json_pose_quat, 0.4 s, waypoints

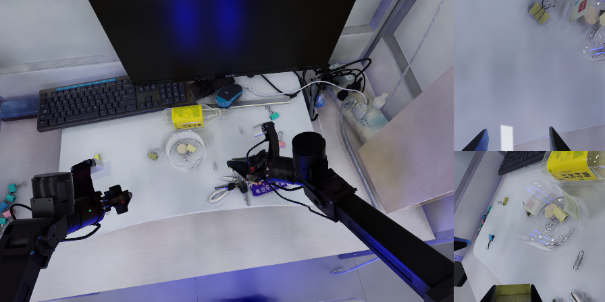R 395 -50 180, 40 85 -35, 46 -52 -72, 24. L 355 222 145, 43 -38 -82, 5 -90 44, 46. Camera 151 -3 814, 40 -5 -92, -13 -99 0
{"right": {"position": [0.395, -0.050, 0.180], "rotation": [0.481, -0.816, -0.100, -0.306], "gripper": 0.024}, "left": {"position": [0.355, 0.222, 0.145], "rotation": [0.215, 0.952, 0.071, 0.208], "gripper": 0.046}}

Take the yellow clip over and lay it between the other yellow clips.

{"right": {"position": [0.382, -0.032, 0.194], "rotation": [0.600, -0.761, 0.001, -0.247], "gripper": 0.018}, "left": {"position": [0.344, 0.167, 0.165], "rotation": [0.380, 0.898, 0.072, 0.208]}}
